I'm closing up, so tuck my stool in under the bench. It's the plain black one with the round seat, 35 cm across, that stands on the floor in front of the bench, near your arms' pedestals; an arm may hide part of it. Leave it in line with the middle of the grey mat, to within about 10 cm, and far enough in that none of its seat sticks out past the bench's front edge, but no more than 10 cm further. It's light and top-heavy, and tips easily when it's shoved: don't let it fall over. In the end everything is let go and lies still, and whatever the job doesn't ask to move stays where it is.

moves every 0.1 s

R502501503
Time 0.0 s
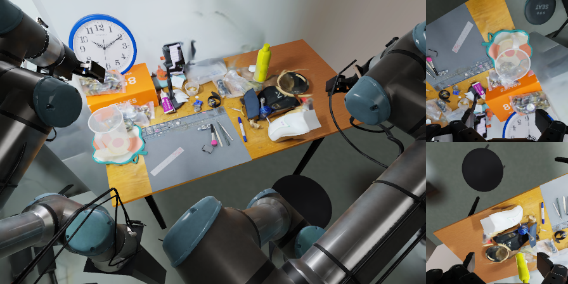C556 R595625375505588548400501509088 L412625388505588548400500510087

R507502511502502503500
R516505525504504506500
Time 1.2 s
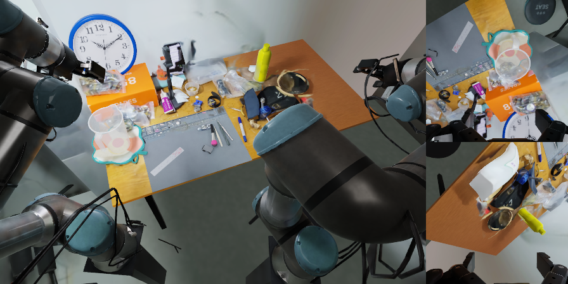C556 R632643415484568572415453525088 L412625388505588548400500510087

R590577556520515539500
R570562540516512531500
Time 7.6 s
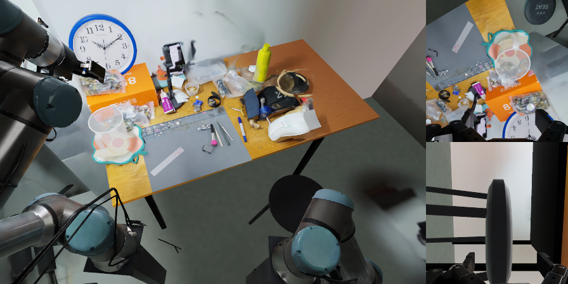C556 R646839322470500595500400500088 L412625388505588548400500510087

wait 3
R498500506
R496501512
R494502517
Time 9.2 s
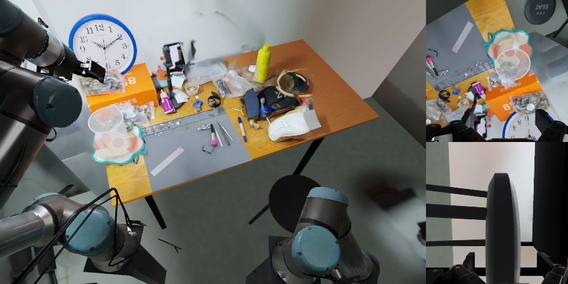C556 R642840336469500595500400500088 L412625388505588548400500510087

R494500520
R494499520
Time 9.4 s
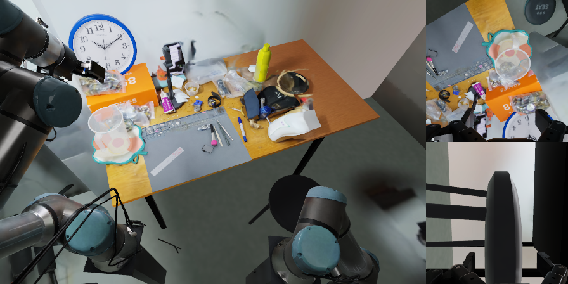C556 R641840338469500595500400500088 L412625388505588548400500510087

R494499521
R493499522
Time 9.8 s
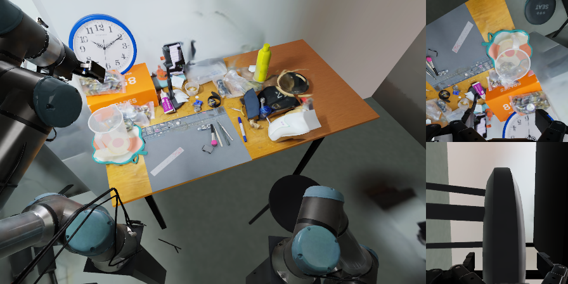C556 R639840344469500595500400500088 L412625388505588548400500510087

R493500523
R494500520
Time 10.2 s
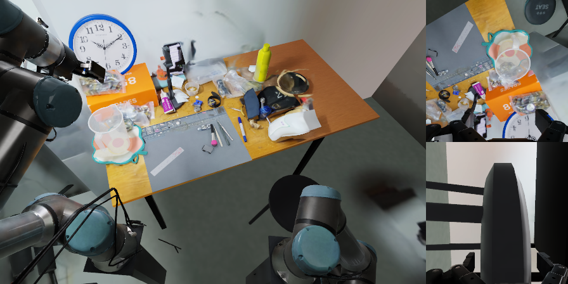C556 R638840349469500595500400500088 L412625388505588548400500510087

R498498507501500500460
R500497504
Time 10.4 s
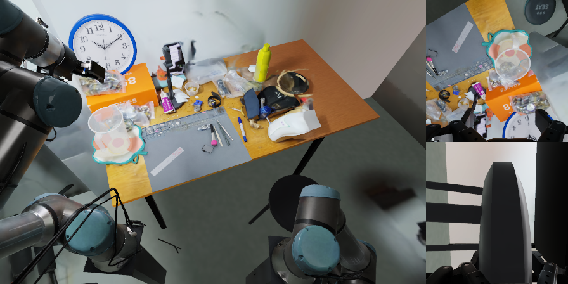C556 R637840349469500595500400500067 L412625388505588548400500510087

R500497502502500500460
R501496501502500500460
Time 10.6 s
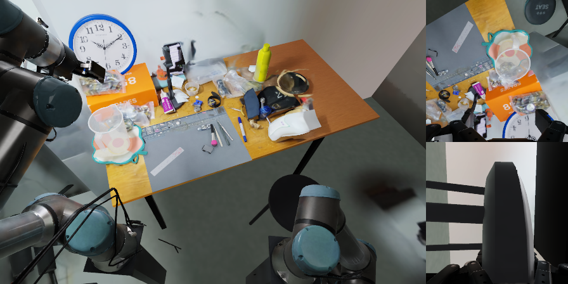C556 R637840350469500595500400500062 L412625388505588548400500510087

R501495501503500501460
R500494501504500502460
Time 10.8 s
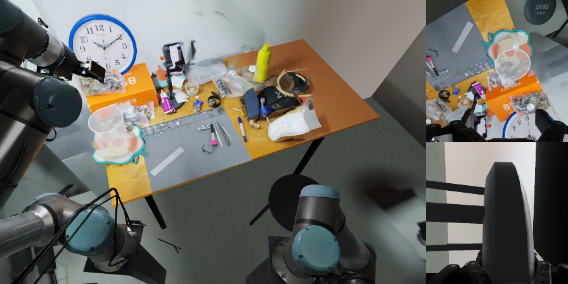C556 R637839350469499595500400499062 L412625388505588548400500510087

R500489501504500502490
R500484500504500502490
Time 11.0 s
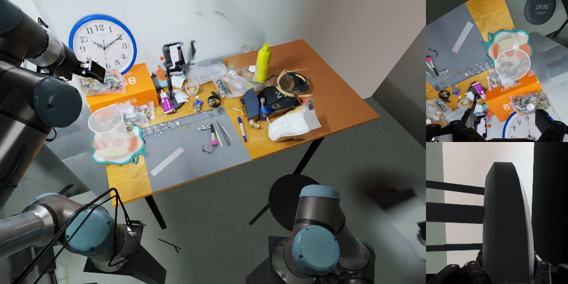C556 R637839350469497595501400497062 L412625388505588548400500510087

R500484500503500501490
R499484504
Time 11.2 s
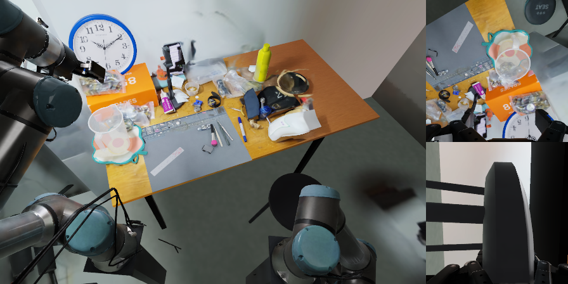C556 R637837350469495595501400496062 L412625388505588548400500510087

R497485509
R494486513
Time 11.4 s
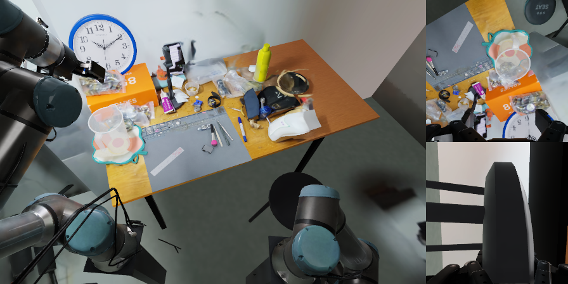C556 R637835351469495595501400495062 L412625388505588548400500510087

R494486516501499500490
R493486517
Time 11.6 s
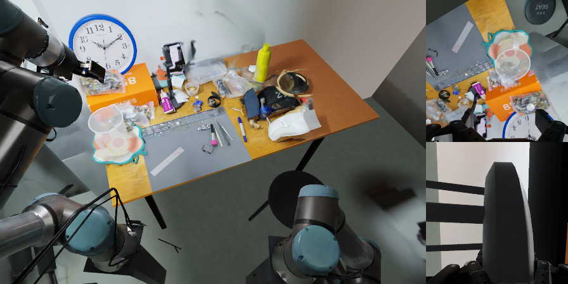C556 R636834353469495595501400495062 L412625388505588548400500510087

R492486518
R492486519500498500490
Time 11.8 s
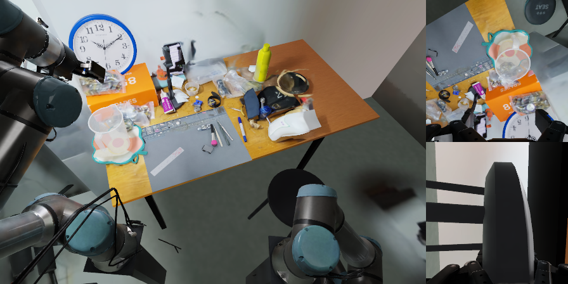C556 R635832355469494595501400494062 L412625388505588548400500510087

R492486518
R492486518
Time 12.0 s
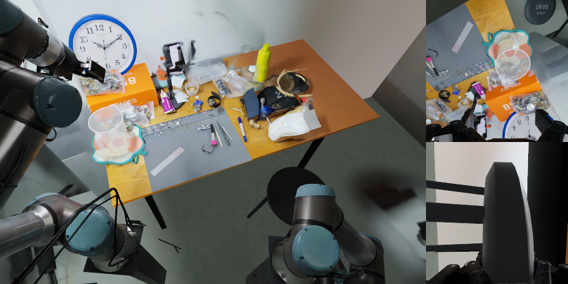C556 R634831357468494595501400495062 L412625388505588548400500510087

R492486518
R492486519
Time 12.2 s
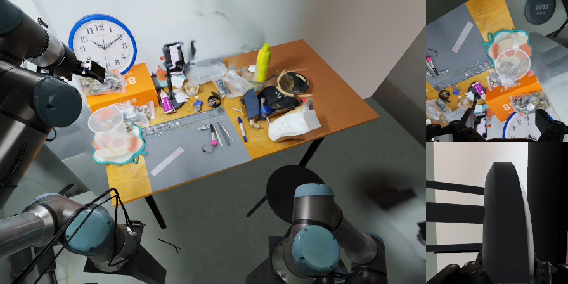C556 R633829359467495594502400495062 L412625388505588548400500510087

R492487518500499500490
R494490514
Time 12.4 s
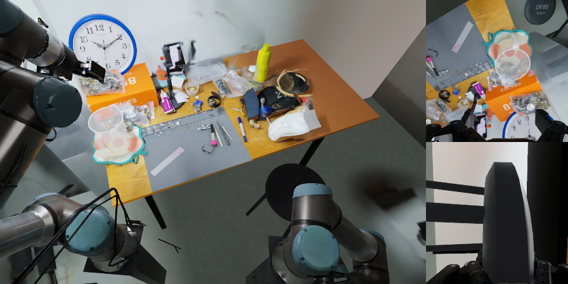C556 R632828362467495594502400495062 L412625388505588548400500510087

R497493509
R499495505
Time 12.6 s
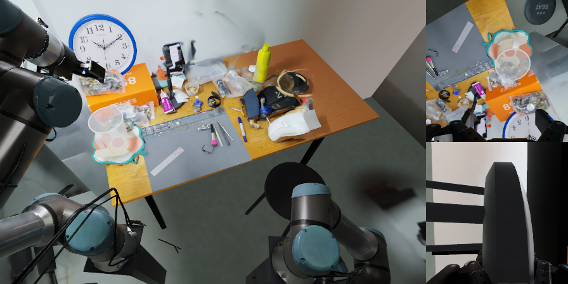C556 R631827363467495594502400495062 L412625388505588548400500510087

R500497503
R501498502
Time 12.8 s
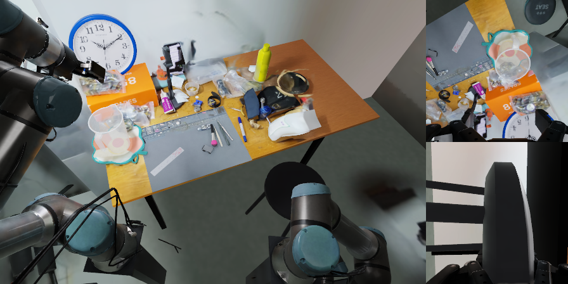C556 R631826363467495594502400495062 L412625388505588548400500510087

R501498501
hold
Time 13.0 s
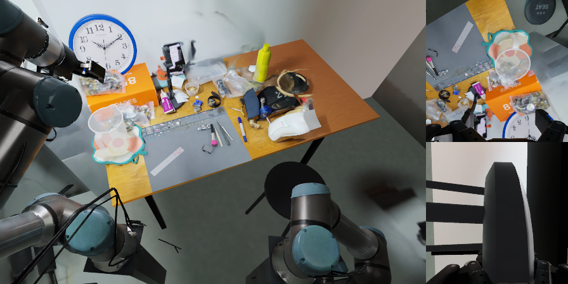C556 R631826364467495594502400495062 L412625388505588548400500510087

hold
hold
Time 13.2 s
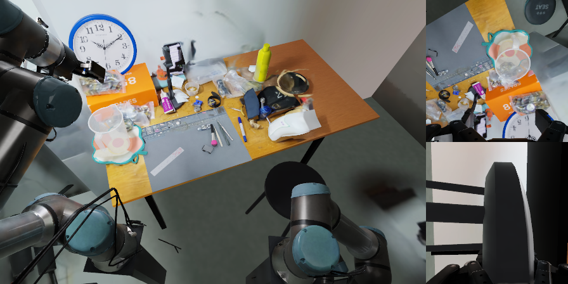C556 R631826364467495594502400495062 L412625388505588548400500510087

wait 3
R498501502
R494502509500499500490
R486504519499497500490
R476506532498495500490
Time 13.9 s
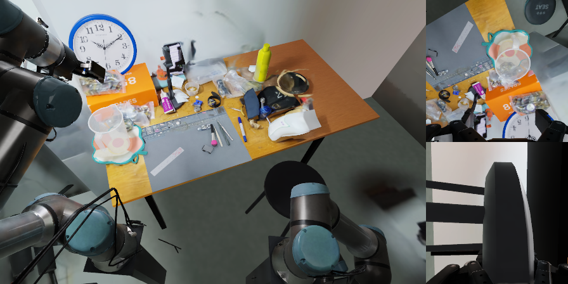C556 R631826365466495594501400495062 L412625388505588548400500510087

R463508545498494500490
R450510556497492500490
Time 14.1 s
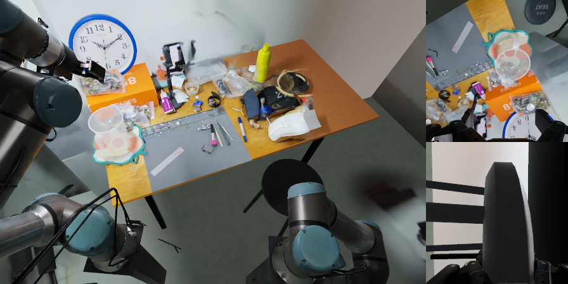C556 R627827370464496593502400496062 L412625388505588548400500510087

R436511564497491499490
R422512569497489499490
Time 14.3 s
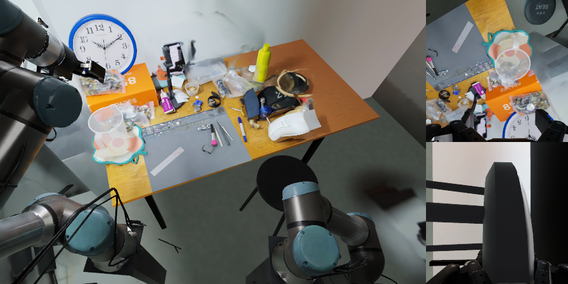C556 R621828378460497592502400497062 L412625388505588548400500510087

R408512571497488499490
R394512570498487499490
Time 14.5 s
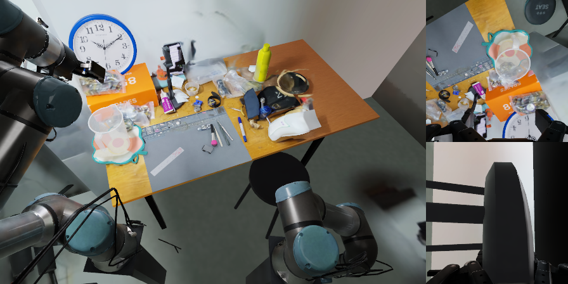C556 R611829388456498590501400499062 L412625388505588548400500510087

R414509552498490499490
R405508547499489499490
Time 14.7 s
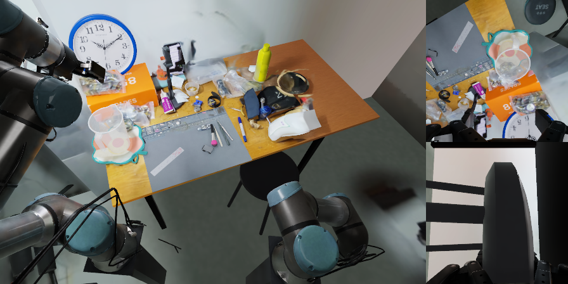C556 R600831396451499587501400499062 L412625388505588548400500510087

R395507542499489499490
R379506538500488499490
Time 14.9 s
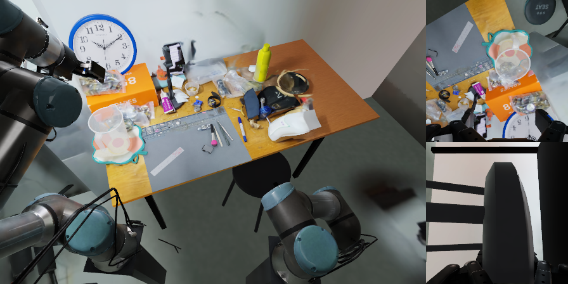C556 R589831401448500585501400500062 L412625388505588548400500510087

R401505528500490499490
R392503521501489499490
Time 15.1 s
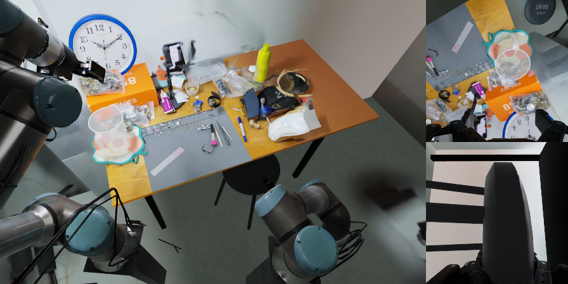C556 R575832406443500582500400500062 L412625388505588548400500510087

R386502513501489500490
R375501505502488500490
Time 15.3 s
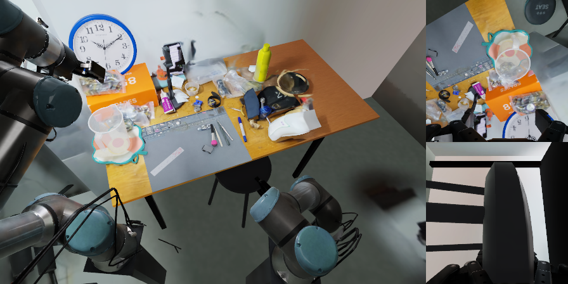C556 R563832409440500580500400500062 L412625388505588548400500510087

R399501500502490500490
R397500493502490501490
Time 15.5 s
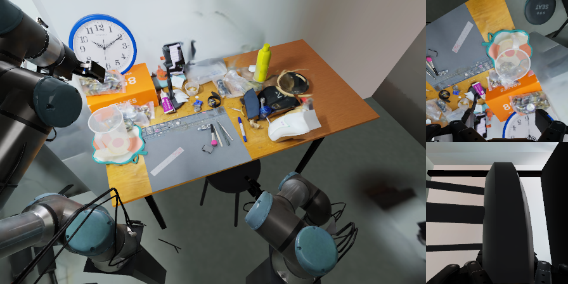C556 R549832410436499577500400499062 L412625388505588548400500510087

R399498486502490501490
R396497479502490502490
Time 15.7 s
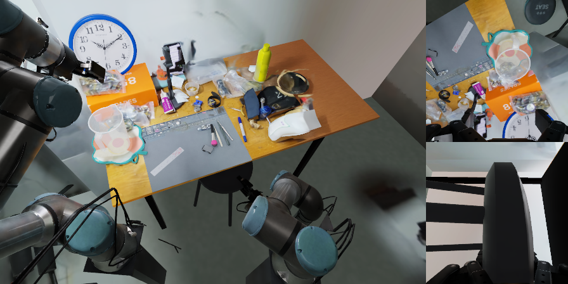C556 R537832410433498574501400499062 L412625388505588548400500510087

R397496473502490502490
R405496470502491502490
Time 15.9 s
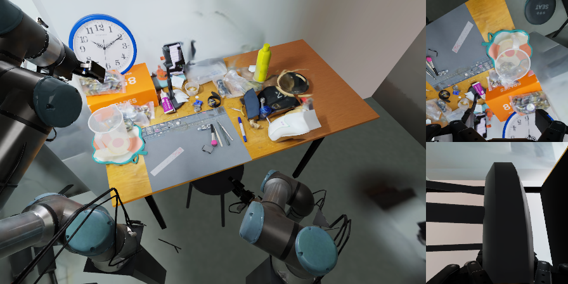C556 R524832407430497571502400498062 L412625388505588548400500510087

R417496469502492502490
R434496472502493502490
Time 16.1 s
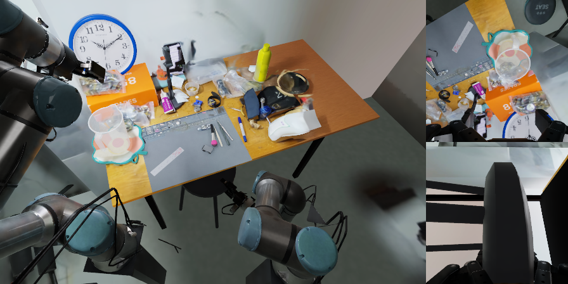C556 R514831404427496569503400497062 L412625388505588548400500510087

R452497478502495502490
R470498485501497501490
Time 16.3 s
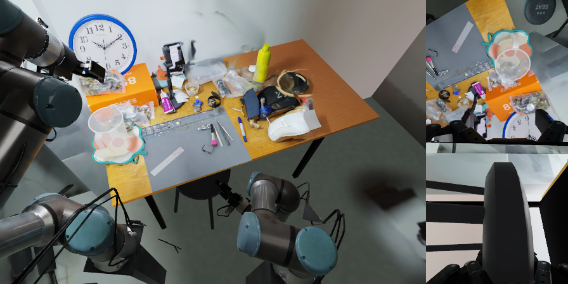C556 R507831402426495567504400497062 L412625388505588548400500510087

R483499491
R491499495
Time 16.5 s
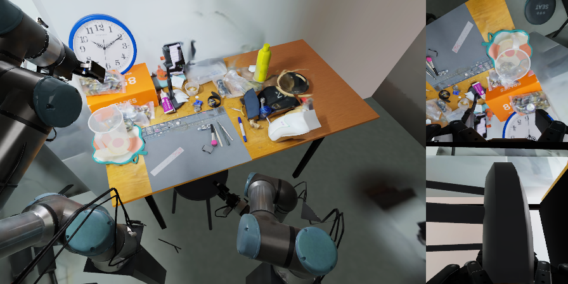C556 R505831401425495566504400497062 L412625388505588548400500510087

R496500496
R498500497
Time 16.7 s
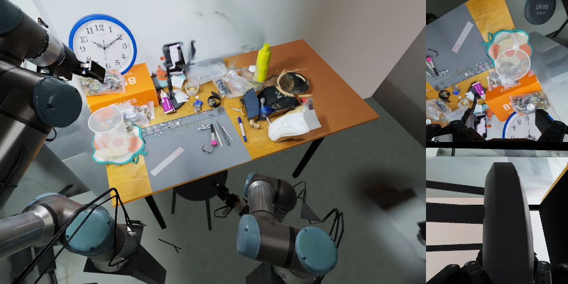C556 R504831400425495566504400497062 L412625388505588548400500510087

hold
hold
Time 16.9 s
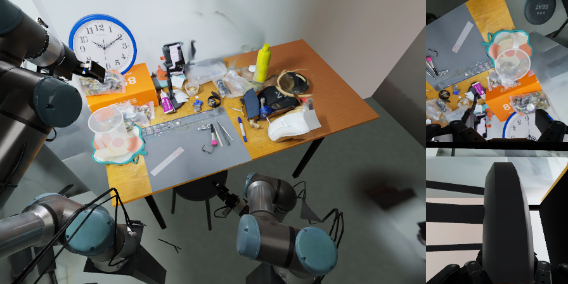C556 R504831400425495566504400497062 L412625388505588548400500510087

hold
hold
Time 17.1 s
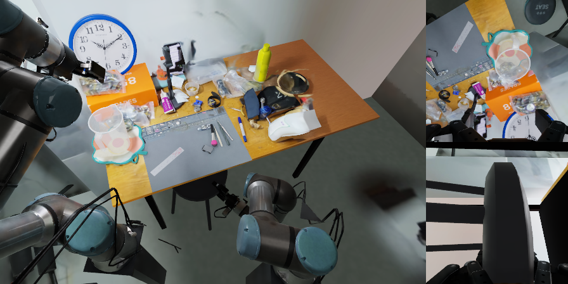C556 R504831400425495566504400497062 L412625388505588548400500510087

hold
hold
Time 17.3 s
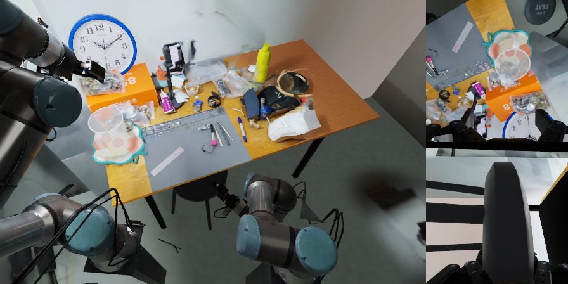C556 R504831400425495566504400496062 L412625388505588548400500510087

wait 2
R499503501
R498507500
R497509500
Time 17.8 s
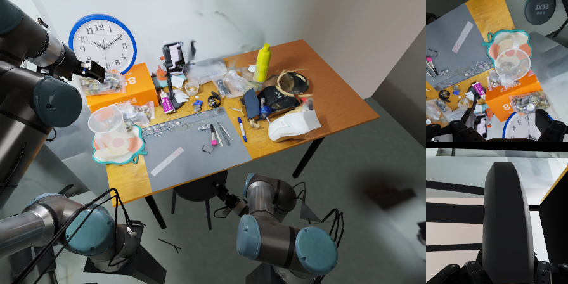C556 R504831400425495566504400496062 L412625388505588548400500510087

R496511499
R496511499
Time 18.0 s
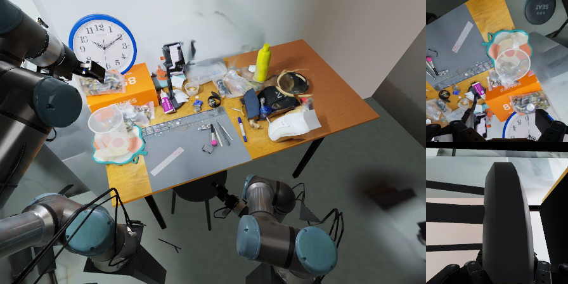C556 R503832400425495566504400496062 L412625388505588548400500510087

R496511498
R496510498
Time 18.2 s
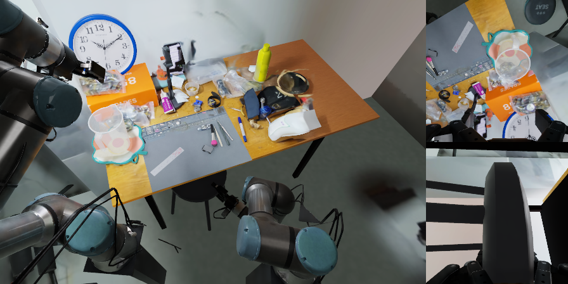C556 R503834400425495566504400496062 L412625388505588548400500510087

R496509498
R497508499
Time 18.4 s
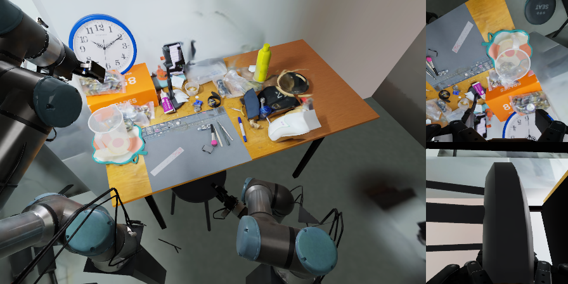C556 R502835399425495566504400497062 L412625388505588548400500510087

R497507499
R497507499
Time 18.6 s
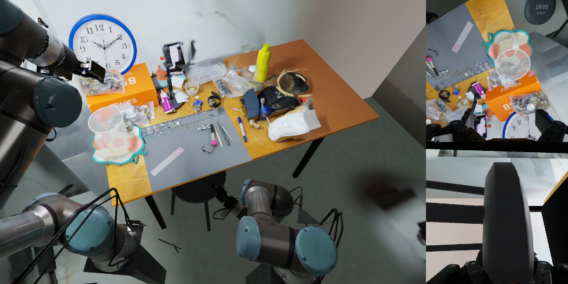C556 R502836399425495566504400497062 L412625388505588548400500510087

R498506499
R498505500
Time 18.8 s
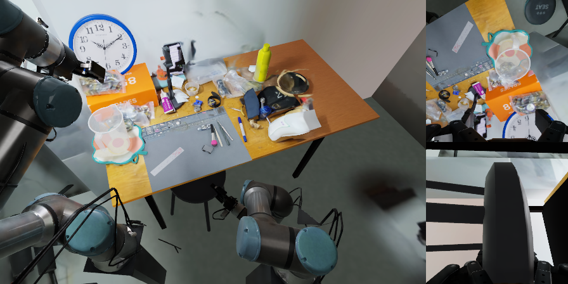C556 R502837399425495566504400497062 L412625388505588548400500510087

R499505500
R499505500
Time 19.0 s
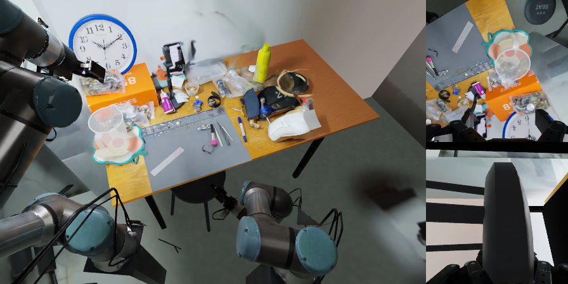C556 R502837399425495566504400497062 L412625388505588548400500510087

R500504500
R500504500
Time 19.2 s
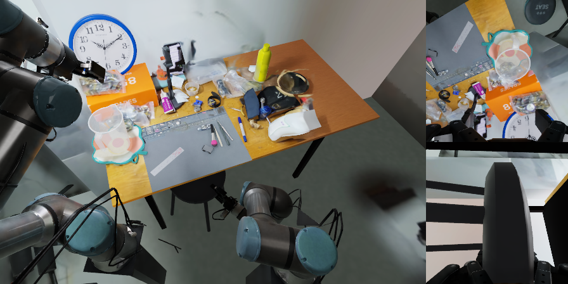C556 R502838399425495566504400497062 L412625388505588548400500510087

R500504500
R500504500
